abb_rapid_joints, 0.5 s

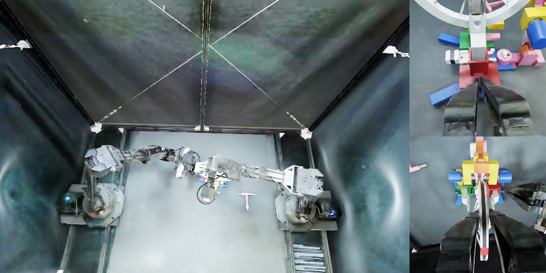R joints -13 14 -12 -4 88 -87, 111 -53 213, 8 -1 -100, 24 97 0, 9. L joints 37 21 28 -97 40 132, 175 7 69, -20 -83 -52, -97 24 -2, 0. Camera -202 5 1269, 43 -2 -90, 2 -100 3
T_ROB_R: MoveAbsJ [-12.6,13.7,-12.1,-4.2,87.5,-87.5], vmax, fine, tool0;
T_ROB_R: g_MoveTo 9.3;
T_ROB_L: MoveAbsJ [37.4,20.9,28.5,-96.6,40.5,132.1], vmax, fine, tool0;
T_ROB_L: g_MoveTo 0.0;

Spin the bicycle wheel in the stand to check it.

T_ROB_R: MoveAbsJ [-12.5,13.6,-9.0,-4.2,84.7,-87.4], vmax, fine, tool0;
T_ROB_R: g_MoveTo 0.0;
